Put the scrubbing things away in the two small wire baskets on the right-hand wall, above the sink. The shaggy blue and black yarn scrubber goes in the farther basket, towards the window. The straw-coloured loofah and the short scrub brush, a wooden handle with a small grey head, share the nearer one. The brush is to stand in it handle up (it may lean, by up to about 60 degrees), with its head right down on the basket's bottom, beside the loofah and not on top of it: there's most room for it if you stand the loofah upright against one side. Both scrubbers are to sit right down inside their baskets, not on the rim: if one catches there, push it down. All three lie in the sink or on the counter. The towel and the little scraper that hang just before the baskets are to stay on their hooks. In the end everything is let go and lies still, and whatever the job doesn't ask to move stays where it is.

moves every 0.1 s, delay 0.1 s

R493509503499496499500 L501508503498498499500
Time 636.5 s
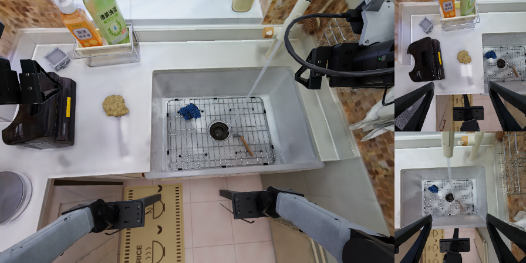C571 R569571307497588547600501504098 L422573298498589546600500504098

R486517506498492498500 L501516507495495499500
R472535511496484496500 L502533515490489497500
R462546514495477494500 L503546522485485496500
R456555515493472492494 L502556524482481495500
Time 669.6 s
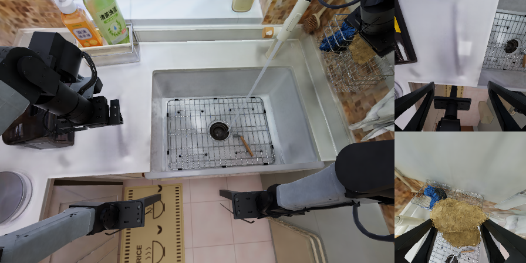C571 R614570336575560527536497407073 L439610293498600507599500517096

R552521495502524499500
R541527491502524500500
R526529492502519500500
R519528496503515499500
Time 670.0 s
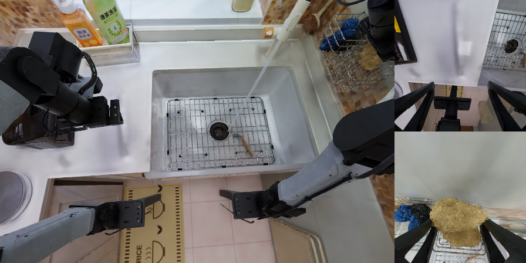C571 R628579336578562508514496401073 L439610293498600507599500517096

R514523496502510498500
R512522496499507498500
R511517495498505498500
R511512495498504498500
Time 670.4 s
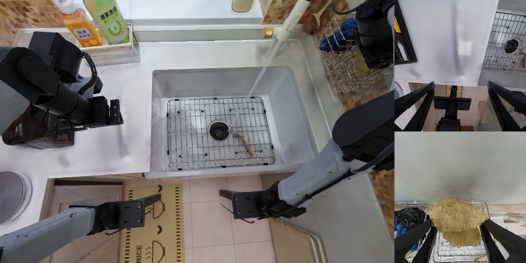C571 R629586336578563505507500400073 L439610293498600507599500517096

R511508494498504498500
R510504494498504497500
R509503495498503498500
R509502495498503498500
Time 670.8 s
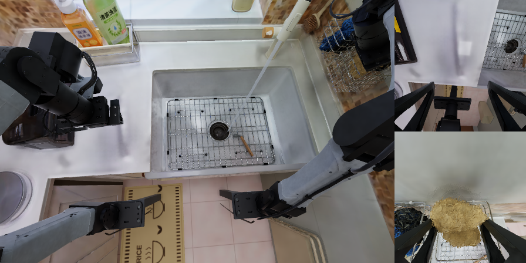C571 R630587336578563504506500400073 L439610293498600507599500517096

R508502495498503498500
R508502495498503498500
R508503495498503498500
R508502495498503498500
R508503495498503498500
R508502495498503498500
R508503495498503498500
R508502495498503498500
R508502495498503498500
R511505494498503498490
R513507492498503498490
R512508492498503498490
R509507493498502499490
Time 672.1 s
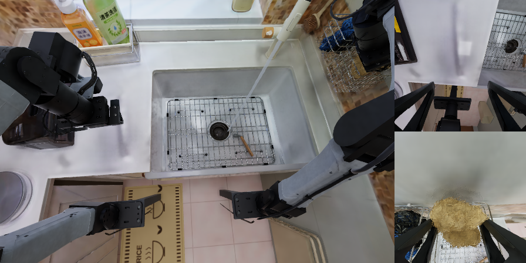C571 R631588336579561503504500400073 L439610293498600507599500517096

R506505495497501500514
R505505496497501500512
R505505496497501500508
R504507499
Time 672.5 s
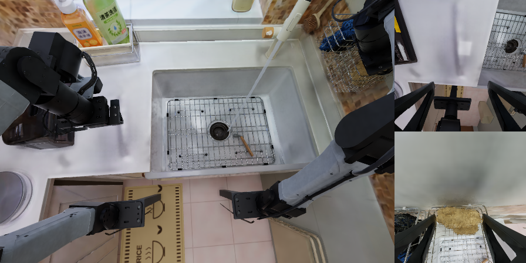C571 R632588335580560502503500400084 L439610293498600507599500517096

R504507499
R504507499
R504507499
R504506499
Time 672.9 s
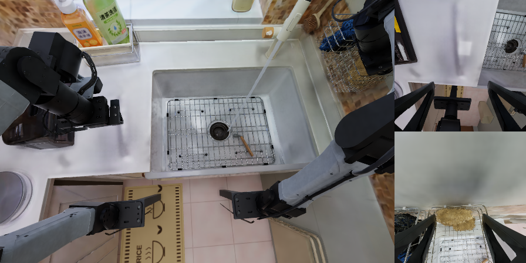C571 R632588335580560502503500400084 L439610293498600507599500517096

R501500501
R497493503
R492483506499500500506
R487474507501501499506
R476474507503497498500
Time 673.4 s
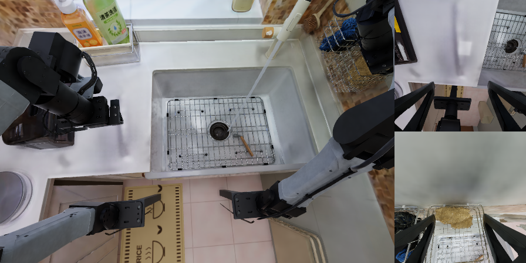C571 R631585334578562499503495400088 L439610293498600507599500517096

R467477507504493498500
R462484501503485498500
R460483494503479498500
R457486484499473499500
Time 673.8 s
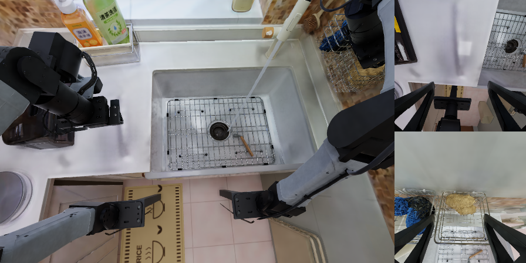C571 R620583337578562509513498401089 L439610293498600507599500517096

R454493479493469500500
R448512468482467503500
R444527461473467505500
R443537457470466507500
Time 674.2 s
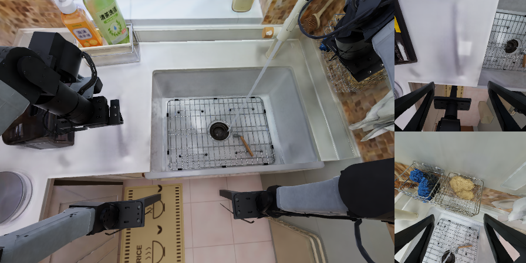C571 R605584328571565526542491409089 L439610293498600507599500517096

R444541457471466508500
R451547460473465509496
R457553463474464510500
R466564468475463511488
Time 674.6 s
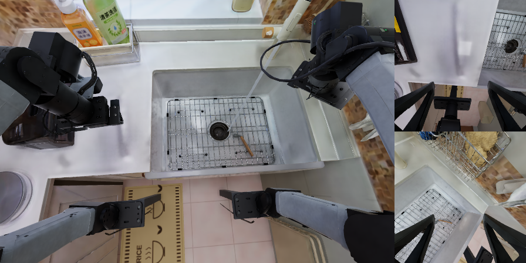C571 R589599312555580524570471435087 L439610293498600507599500517096

R472570473476461512490
R477575476477460513486
R481577477479460513490
R485578478481460514486
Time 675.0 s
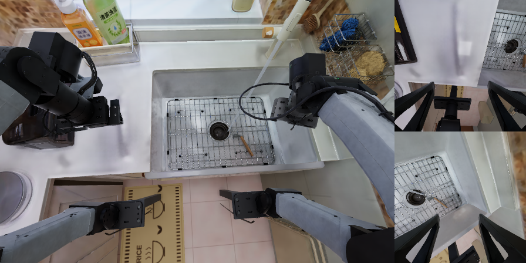C571 R581623303537591520591469472070 L439610293498600507599500517096

R485579477482459515490
R484582476483459517486
R483582474484458518490
R482579476487461518489
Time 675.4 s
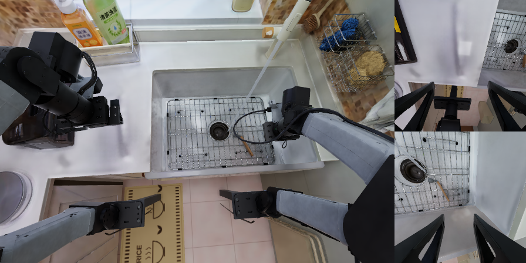C571 R579650296518597514598481510051 L439610293498600507599500517096

R482577478490463518493
R484562483494473514500
R486549487496483510500
R489531493498490506500
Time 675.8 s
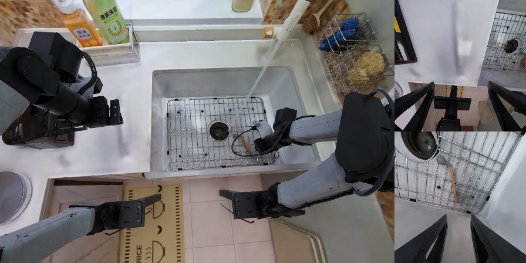C571 R577675290501600507592496539043 L439610293498600507599500517096

R492522495499495504500
R494511496499497503500
R495506496499497503500
R495503498500498503500
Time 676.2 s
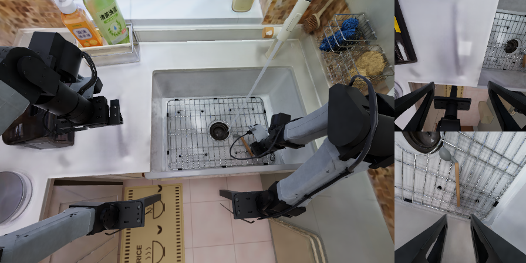C571 R575681289499600506590498544043 L439610293498600507599500517096

R495503498500498503500
R495502497499498503500
R496502497499498503500
R496502498499498502500
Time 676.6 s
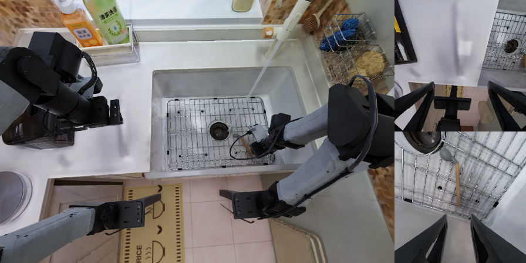C571 R575681289498600507590499544043 L439610293498600507599500517096

R496502498499498502500
R496502497499499502500
R496502497
R497502497
R497502497
R497502497
R497508497499499503500
R497515497500499503500
R499527497500499503500
R500535496
R498538495499499503500
